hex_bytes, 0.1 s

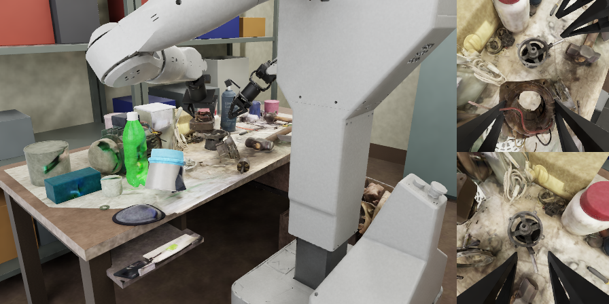R 10 331 1430, -65 76 0, 4 3 100, 44. L -89 298 1286, 12 85 52, 98 -2 -20, 67. Camera 463, 0 32 95, 100 0 0

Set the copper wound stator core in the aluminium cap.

7F98157DA82884A7CA7EF89781183A8027FE7BAB7B
